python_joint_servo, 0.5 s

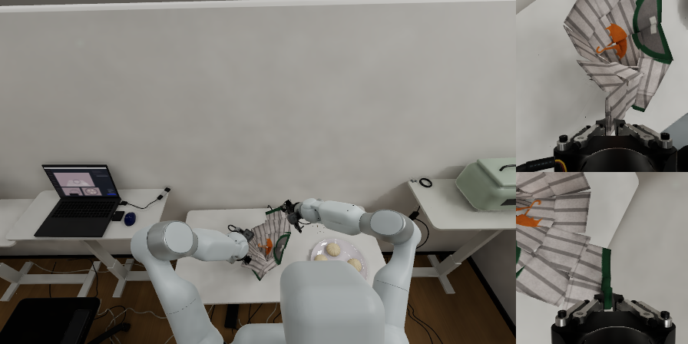R joints 54 68 -111 83 35 -7 -12, 692 -41 283, 58 37 -72, 59 41 69, 12. L joints -77 -70 129 -118 -142 20 -14, 432 151 234, 23 -7 -97, -57 -82 -8, 12. Camera -82 76 1356, 70 0 -72, -2 -100 -2
right.servo_j([0.944, 1.181, -1.944, 1.450, 0.612, -0.117, -0.214])
right.gripper.move(0.012)
left.servo_j([-1.346, -1.226, 2.259, -2.055, -2.478, 0.349, -0.240])
left.gripper.move(0.012)

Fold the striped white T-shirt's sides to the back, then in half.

right.servo_j([0.771, 1.301, -1.892, 1.233, 0.601, -0.079, -0.321])
right.gripper.move(0.000)
left.servo_j([-1.178, -1.176, 2.292, -1.932, -2.406, 0.300, -0.136])
left.gripper.move(0.000)
